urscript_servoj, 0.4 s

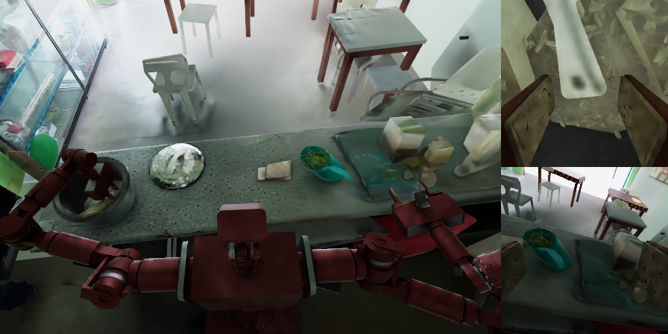R joints 151 31 -56 -117 128 94 22, 177 -482 420, 94 1 -35, 12 -95 29, 74. L joints -51 22 55 -97 -112 81 -106, 403 588 82, -1 -10 -99, 100 -5 -1, 40. Camera -178 -21 1124, 55 -1 -84, -5 -100 -2
servoj([2.6400, 0.5384, -0.9767, -2.0395, 2.2399, 1.6475, 0.3898]) # right
rq_move(0) # right
servoj([-0.8952, 0.3814, 0.9581, -1.6983, -1.9511, 1.4176, -1.8479]) # left
rq_move(117) # left

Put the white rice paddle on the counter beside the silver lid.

rq_move(2) # right
servoj([-0.9117, 0.3794, 0.9762, -1.7664, -1.8512, 1.4070, -1.9458]) # left
